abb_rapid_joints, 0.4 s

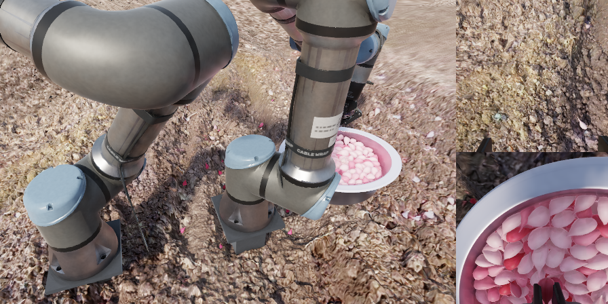R joints -141 -88 -123 -71 96 -10, 150 -560 230, -4 22 -98, -67 -73 -14, 12. L joints -45 -53 -111 -86 70 41, 372 265 532, 47 -1 -88, 0 -100 1, 88. Camera -505 9 753, 75 -25 -61, -31 -95 0
T_ROB_R: MoveAbsJ [-141.0,-87.7,-122.9,-70.8,96.2,-10.2], vmax, fine, tool0;
T_ROB_R: g_MoveTo 12.3;
T_ROB_L: MoveAbsJ [-44.6,-52.6,-111.2,-85.7,70.0,41.2], vmax, fine, tool0;
T_ROB_L: g_MoveTo 87.6;

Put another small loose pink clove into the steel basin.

T_ROB_R: MoveAbsJ [-148.2,-89.1,-128.5,-62.9,93.3,-16.7], vmax, fine, tool0;
T_ROB_R: g_MoveTo 25.6;
